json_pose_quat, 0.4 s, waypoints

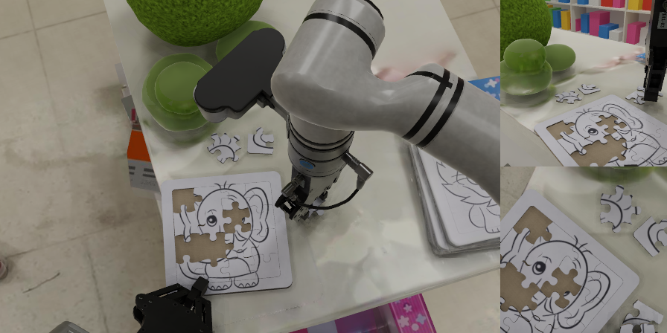R 398 -75 26, 1 -3 -100, 49 -87 3, 25. L 344 66 13, 61 -65 -45, -73 -69 0, 0. Camera 125 79 839, 37 -12 -92, -30 -95 0
{"right": {"position": [0.398, -0.075, 0.026], "rotation": [0.015, 0.967, 0.254, 0.001], "gripper": 0.025}, "left": {"position": [0.344, 0.066, 0.013], "rotation": [0.208, 0.781, -0.338, 0.483], "gripper": 0.000}}

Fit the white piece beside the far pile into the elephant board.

{"right": {"position": [0.402, -0.054, 0.033], "rotation": [0.014, 0.835, 0.550, -0.005], "gripper": 0.015}, "left": {"rotation": [0.207, 0.781, -0.338, 0.483]}}
